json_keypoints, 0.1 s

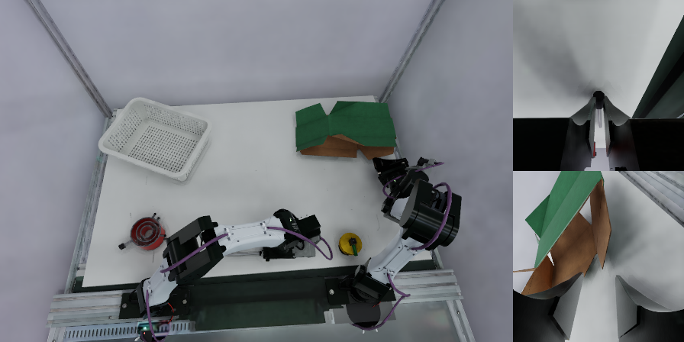R 410 -463 57, 95 -15 -26, -30 -60 -74, 45. L 127 -32 12, -1 4 -100, -100 2 1, 13. Camera -85 13 959, 48 -3 -88, -6 -100 0
{"right": {"points": [295.6, -444.8, 88.5, 419.7, -443.5, 81.2, 400.2, -482.3, 32.8]}, "left": {"points": [128.0, -36.1, 132.4, 110.8, -31.3, 12.6, 144.0, -32.0, 12.4]}}

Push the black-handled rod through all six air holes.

{"right": {"points": [295.8, -444.7, 88.7, 420.0, -443.5, 81.6, 400.5, -482.2, 33.0]}, "left": {"points": [130.3, -35.4, 141.6, 119.9, -30.8, 21.8, 139.9, -31.3, 21.7]}}
